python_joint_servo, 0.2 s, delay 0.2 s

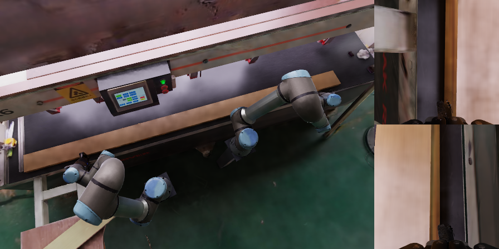R joints -17 -63 113 -154 -60 -177, 85 -959 28, 42 -35 -84, -85 16 -50, 1. L joints 126 -73 131 -172 -109 132, 397 650 26, 50 -4 -86, 85 -16 50, 0. Camera -119 172 1387, 29 -15 -94, -46 -89 0
right.servo_j([-0.291, -1.106, 1.968, -2.686, -1.040, -3.098])
right.gripper.move(0.001)
left.servo_j([2.195, -1.273, 2.291, -3.009, -1.906, 2.307])
left.gripper.move(0.000)

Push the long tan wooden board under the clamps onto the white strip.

right.servo_j([-0.268, -1.059, 1.970, -2.747, -1.046, -3.072])
right.gripper.move(0.000)
left.servo_j([2.171, -1.204, 2.284, -3.077, -1.896, 2.284])
